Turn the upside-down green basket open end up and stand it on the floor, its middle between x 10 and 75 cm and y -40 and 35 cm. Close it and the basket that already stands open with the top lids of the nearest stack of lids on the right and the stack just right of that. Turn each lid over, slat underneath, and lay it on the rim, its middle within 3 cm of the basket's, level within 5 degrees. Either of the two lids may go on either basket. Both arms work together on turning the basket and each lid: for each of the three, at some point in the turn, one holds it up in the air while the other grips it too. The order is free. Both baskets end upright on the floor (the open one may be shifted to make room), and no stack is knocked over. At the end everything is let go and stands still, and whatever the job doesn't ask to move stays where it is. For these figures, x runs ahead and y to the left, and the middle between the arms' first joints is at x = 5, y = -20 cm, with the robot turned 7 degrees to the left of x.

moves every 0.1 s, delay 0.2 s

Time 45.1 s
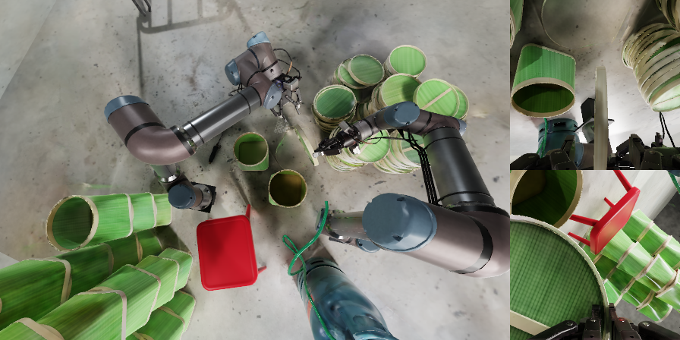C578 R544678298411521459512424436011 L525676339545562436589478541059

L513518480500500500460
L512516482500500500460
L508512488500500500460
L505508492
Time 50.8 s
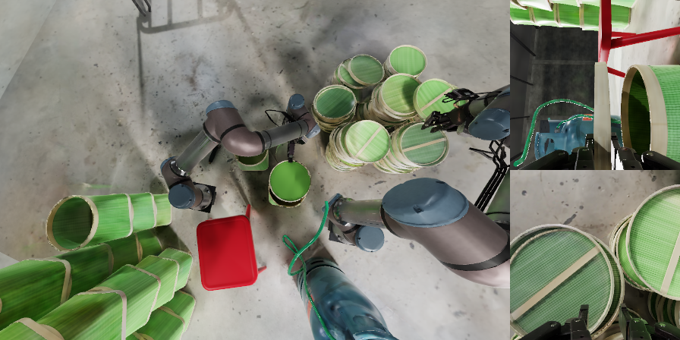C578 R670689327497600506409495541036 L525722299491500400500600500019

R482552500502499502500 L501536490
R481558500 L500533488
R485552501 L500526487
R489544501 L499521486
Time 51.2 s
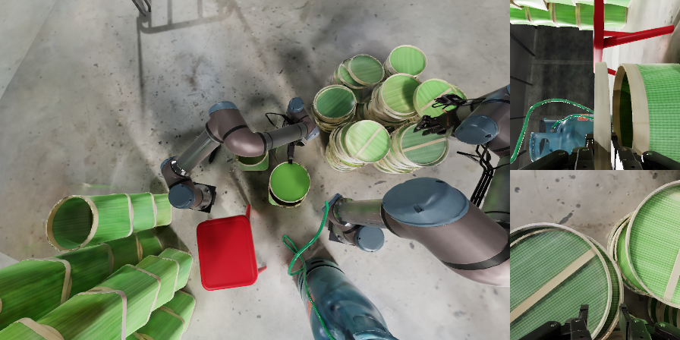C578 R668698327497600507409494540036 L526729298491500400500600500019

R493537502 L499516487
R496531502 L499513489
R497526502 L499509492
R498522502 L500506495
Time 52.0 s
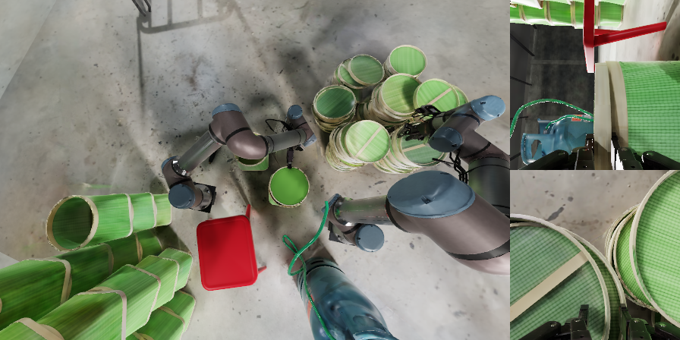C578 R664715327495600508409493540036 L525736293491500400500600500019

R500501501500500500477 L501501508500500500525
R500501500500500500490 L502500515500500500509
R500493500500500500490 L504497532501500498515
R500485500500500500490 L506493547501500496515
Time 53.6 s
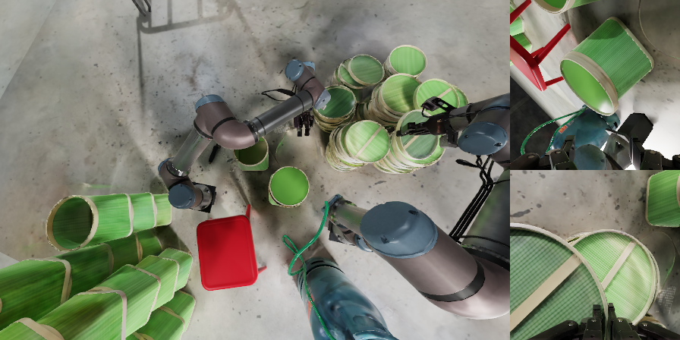C578 R634683320469594514405468503009 L543704331501542409575560529060

R387436464512466529491 L534423553523506451500
R389437462511466531491 L529429546521506457500
R393441462510466534491 L522443534517505467500
R398445463509466537491 L516455525513504475500
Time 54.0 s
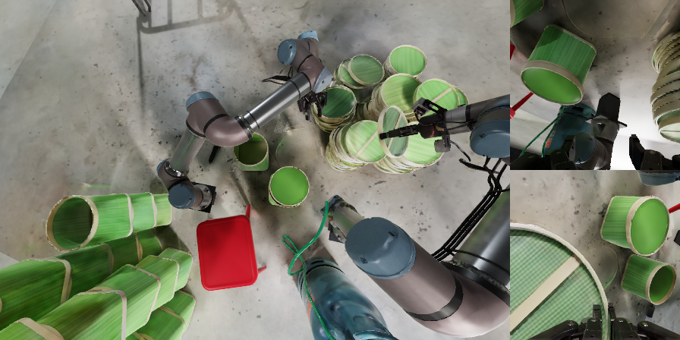C578 R607668312445583510419449472009 L552685345519556419593516533060

R415462471507468539491 L509469516509502484500
R430477479505470541491 L505479510505501490500
R451508491503473541491 L502487506503500494500
R467535500502476542491 L501491503502500497500
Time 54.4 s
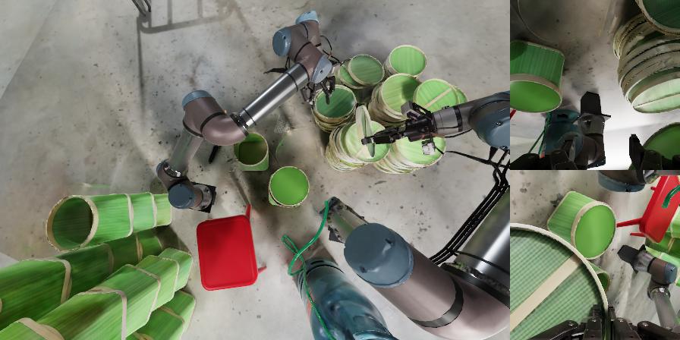C578 R582656304422562496449431449009 L557675351529559425595491530060

R481554505501481538491 L500493502
R488566506500485534491 L499495501
R493559504500490526491 L499496501
R495550502499493520491 L499497501
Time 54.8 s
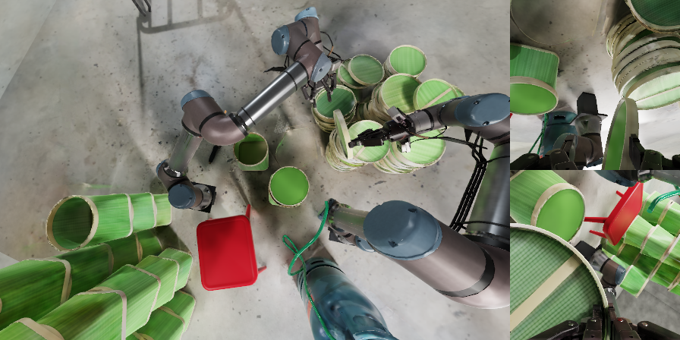C578 R573662303408533478486421440009 L557673352531559426595487529060

R497533500499496513491 L499498501
R498520500500498507491
R499511499500499504491
R499505499
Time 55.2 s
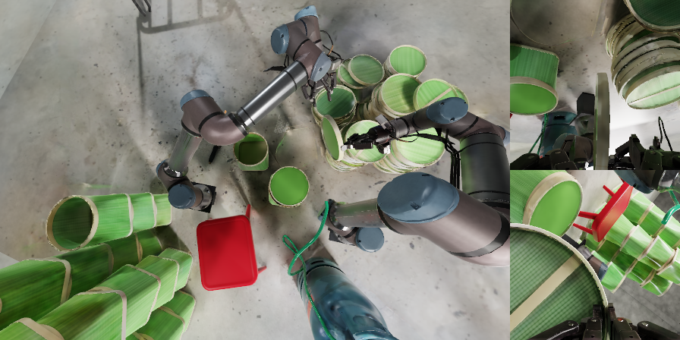C578 R572675304405516472505420440009 L557672353532560426595486529060

R499502499
hold
hold
hold
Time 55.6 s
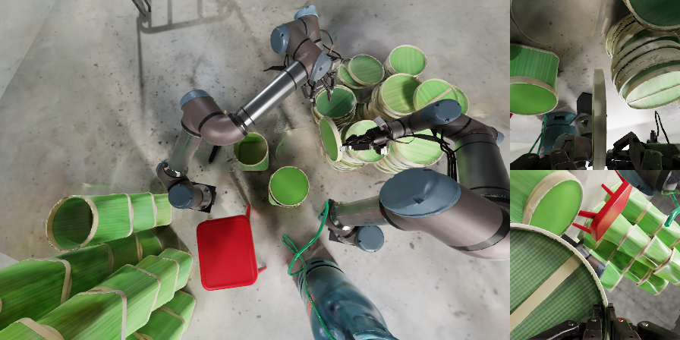C578 R572677304405513471507420440009 L557672353532560426595486529060

hold
L502504496
L504507492499501501500
L507514484499502502500
L510517477499503503500
L510520474500503502500
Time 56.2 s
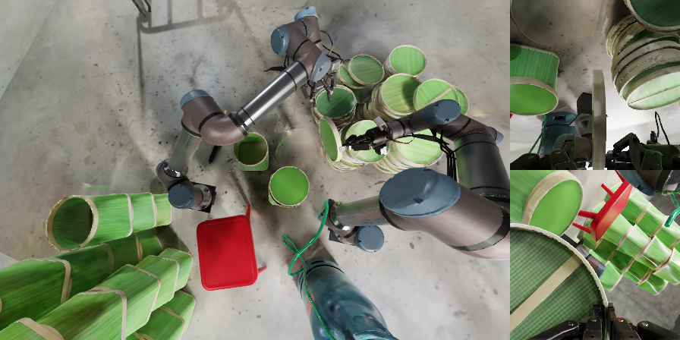C578 R572677304405513471507420440009 L557673352531560426595487529060

L510520474
L509520474
L509519475
L508517477500500500460
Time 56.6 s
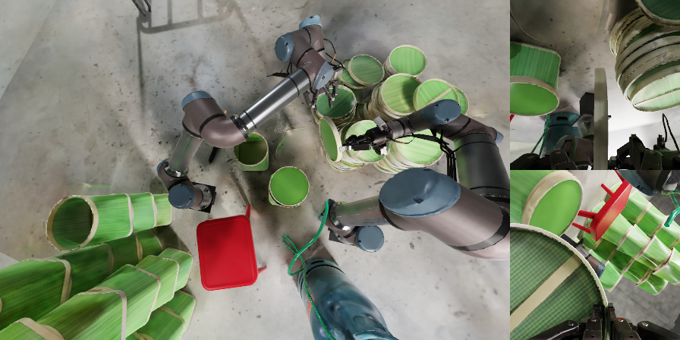C578 R572677304405513471507420440009 L560677347528560425596488527060

L507514480500500500460
L505510485500500500460
L503506490
L502503494500500500460
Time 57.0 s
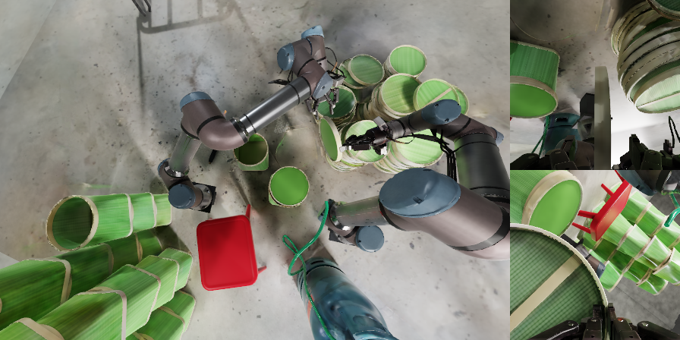C578 R571677303405513471507420440009 L562681341528560425596489527056

L501501497500500500464
L501500498500500500479
L500500499500500500480
L500499499500500500480
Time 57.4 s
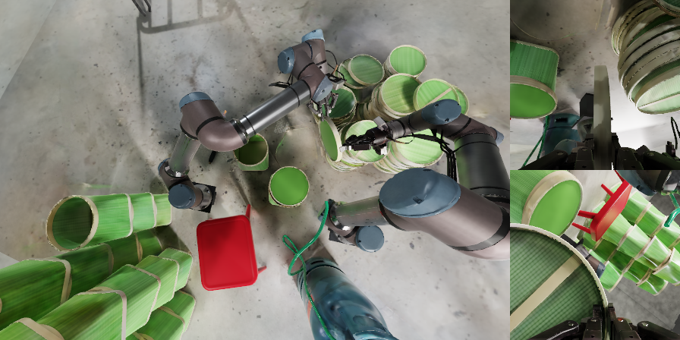C578 R572677303405513471507420440009 L562683340528560425596489527019

hold
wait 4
R501500501500500500527
R501500501500500500527
R501500501500500500527
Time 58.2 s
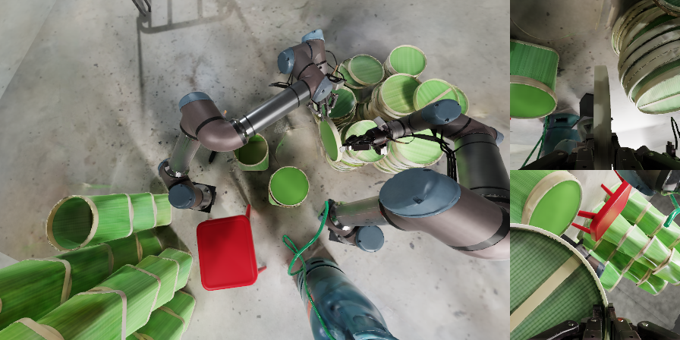C578 R572677303405513471507420440009 L562683340528560425596489527019

R501501501500500500527
R507500502500500500519
R513499504
R530497509
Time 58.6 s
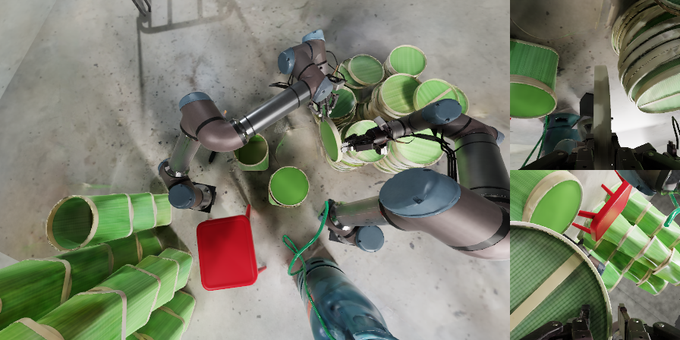C578 R572676304405513471507420440034 L562682339528560425596489527019

R544494513
R562486512 L495502503499499503490
R575479509 L491504503498499505490
R580474505 L479508505495497512490
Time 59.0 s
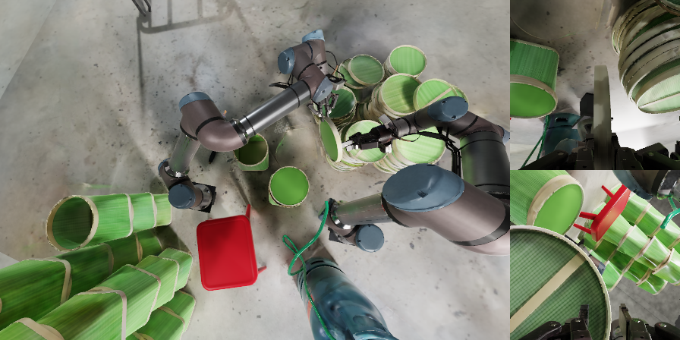C578 R578676306405513471507420440036 L562682339528560425596489527019

R582471501 L467514507492496518490
R568475499 L448520510488494528490
R554479498 L432523512484493536490
R535486498 L419527514482492543490
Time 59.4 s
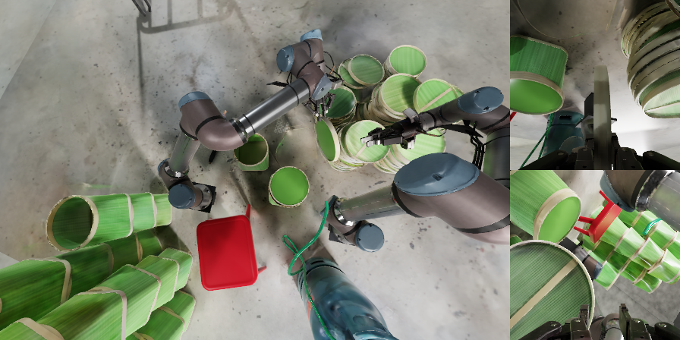C578 R596670307405513471507420440036 L558684340524560424596498529019

R521492498 L410529514480492547490
R511496499 L405533516479492549490
R506498499 L402535517478493550490
R503499499 L402539519478494550490
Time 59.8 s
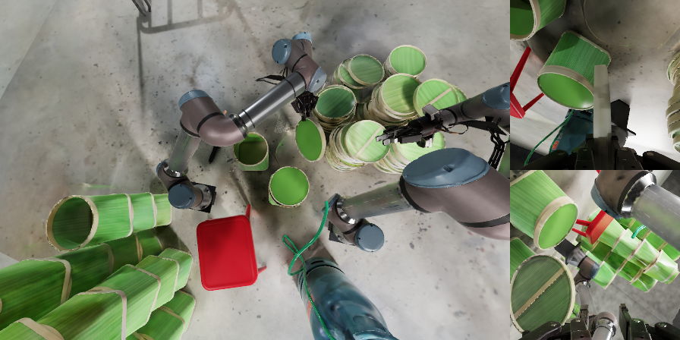C578 R606666307405513471507420440036 L539690344511554417588533533019

L402543521478495550490
L403547523478496550490
L404551525478496549490
L407553526479497548490
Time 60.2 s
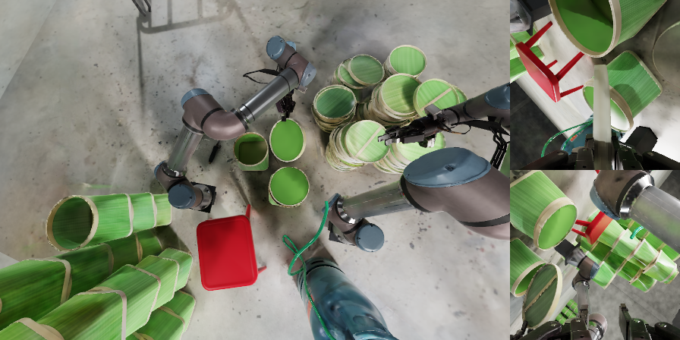C578 R607666307405513471507420440036 L516699348496539408564571528019

L409554526479498546490
L418550523482499541490
L427545520483500536490
L444535515487501527490
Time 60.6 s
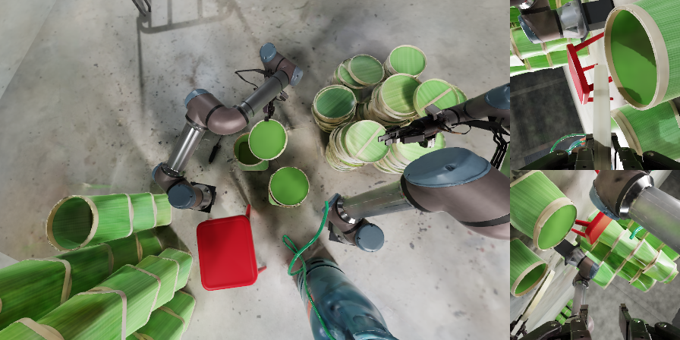C578 R607666307405513471507420440036 L493711355487519403530594514019

L458527510490501520490
L473518506494501513490
L484512503496500508490
L491507502498500504490
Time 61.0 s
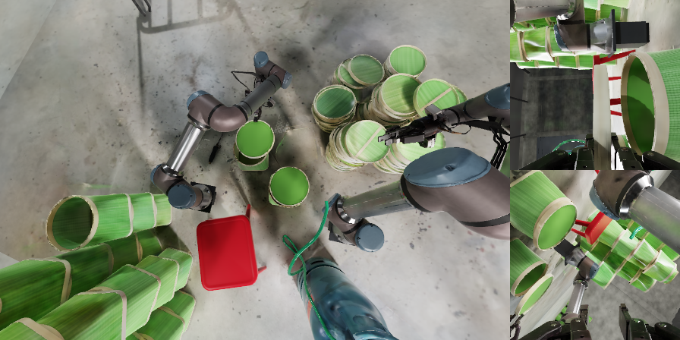C578 R607666307405513471507420440036 L478720359484504401505600503019

L495505501
L497503500
L499503499
L499502499
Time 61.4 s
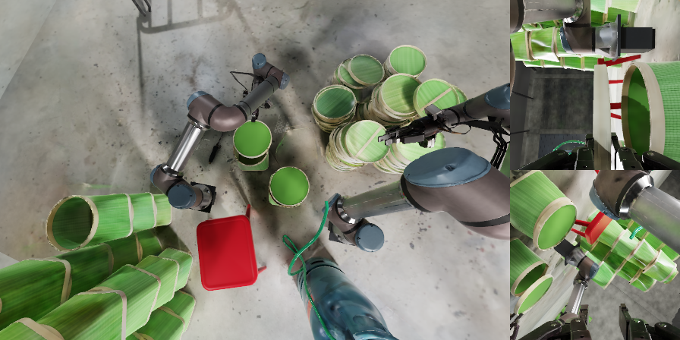C578 R607666307405513471507420440036 L476722360484501401501600501019

hold
hold
hold
hold
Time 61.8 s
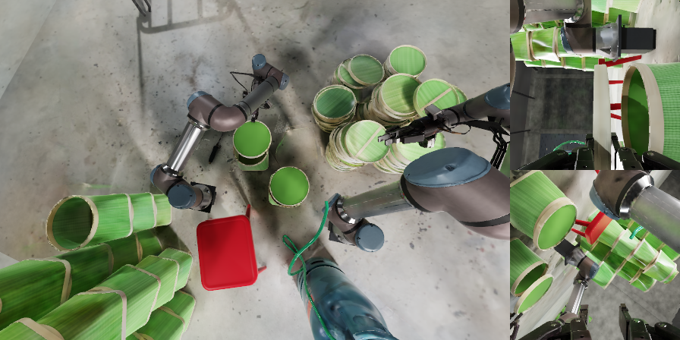C578 R607666307405513471507420440036 L475722359484500401500600500019

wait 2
L501506499
L500511499
L500523496
L499534493
L498533490
L498530488
L498524487
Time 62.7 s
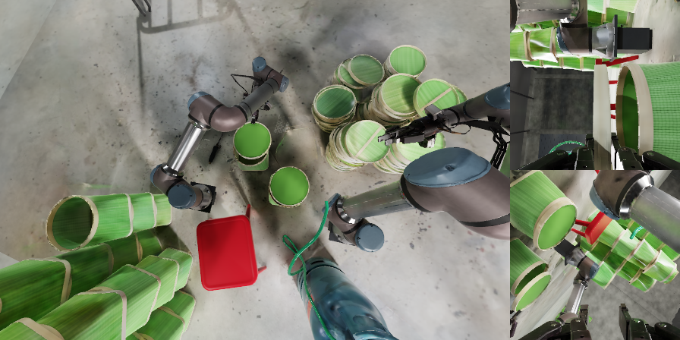C578 R607666307405513471507420440036 L475727359484501401500600500019

L498519487
L498514488
L499510489
L499506492
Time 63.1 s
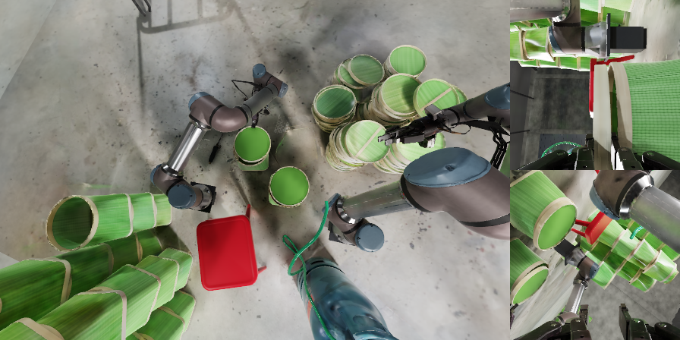C578 R607666307405513471507420440036 L474734356484500401500600500019

L500503495
L500501498500500500526
L501499500500500500526
L501499500500500500526
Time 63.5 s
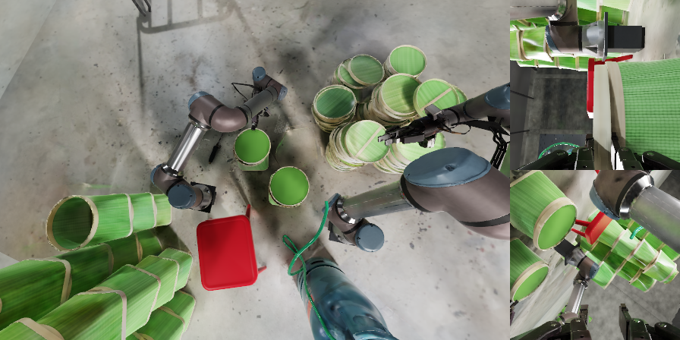C578 R607666307405513471507420440036 L474736353484500401500600500019

L501499500500500500526
L502499508500500500525
L503499515500500500508
L502498523501502500500
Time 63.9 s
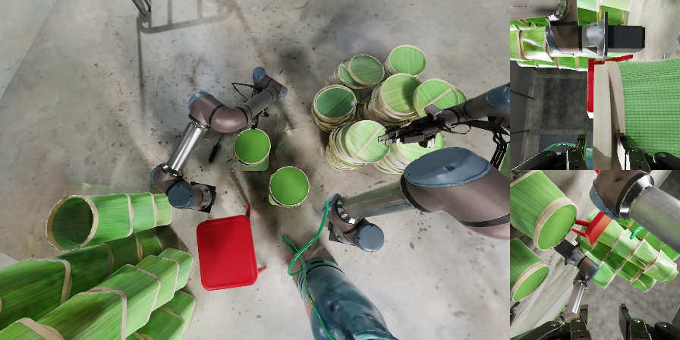C578 R607666307405513471507420440036 L474736353484500401500600500040

L500496530
L492485529502510500500
L483474526503517500500
L479458523504519500500
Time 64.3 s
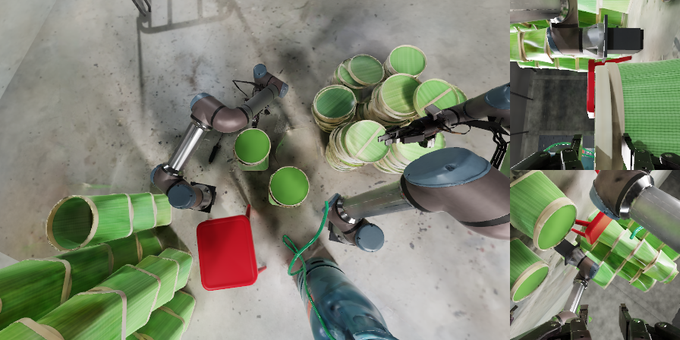C578 R607666307405513471507420440036 L475735358482501402500600501045

L478445521505519499500
L484448516504512499500
L490452512503505499500
L495465508
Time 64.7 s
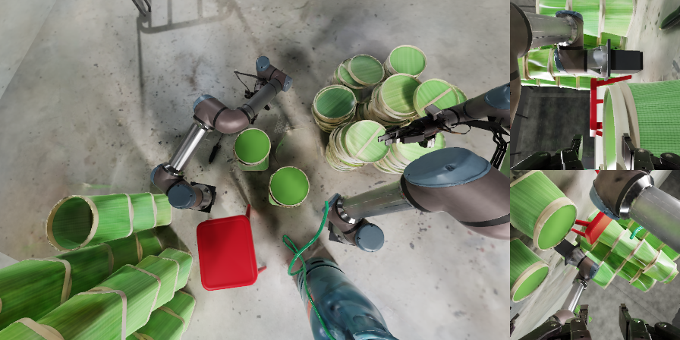C578 R607666307405513471507420440036 L471727364469503405501600503045

L498478504
L498488503
L499493502
L499496501
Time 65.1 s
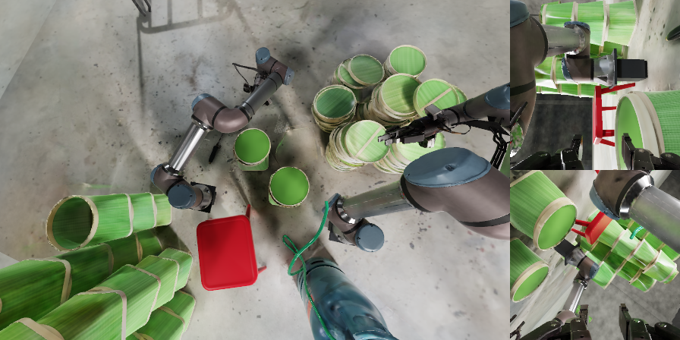C578 R607666307405513471507420440036 L469718366466505406501600505045

L499497501
L499498501
hold
hold
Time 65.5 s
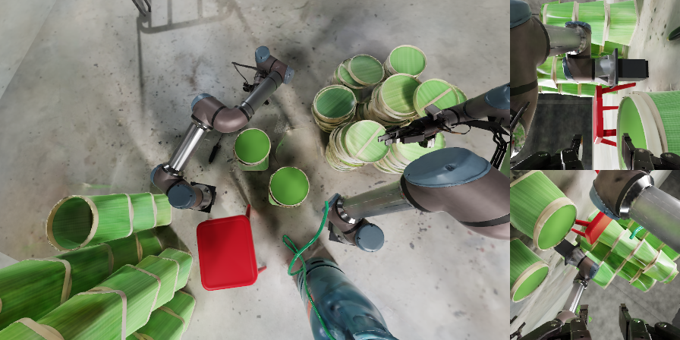C578 R607666307405513471507420440036 L469717366466505406502600505045

hold
hold
hold
hold
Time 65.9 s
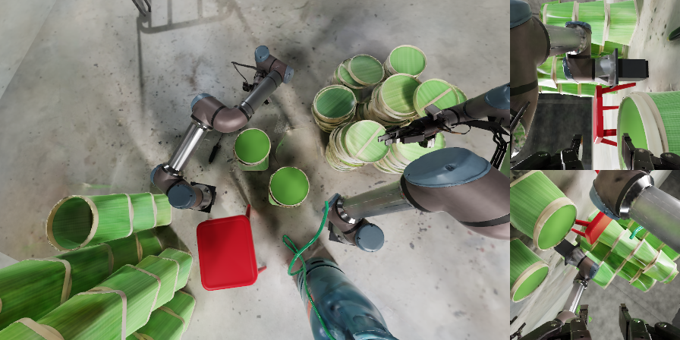C578 R607666307405513471507420440036 L469717367466506406502600505045

hold
hold
hold
hold
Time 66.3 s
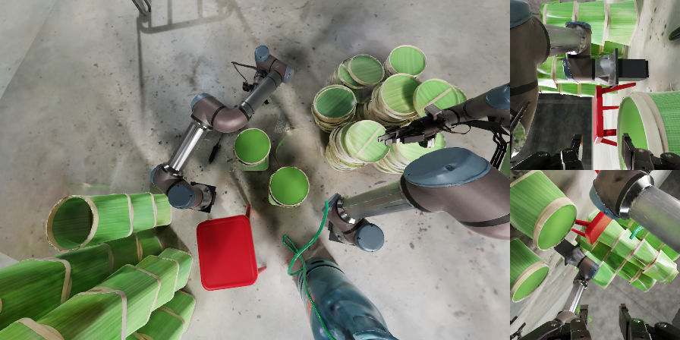C578 R607666307405513471507420440036 L469717367466506406502600505045

hold
hold
hold
hold
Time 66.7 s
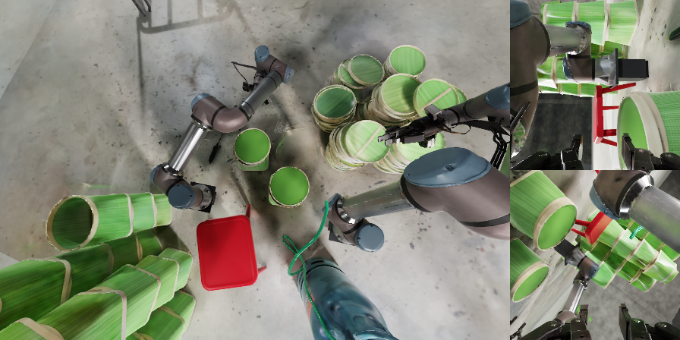C578 R607666307405513471507420440036 L469717367466506406502600505045

done
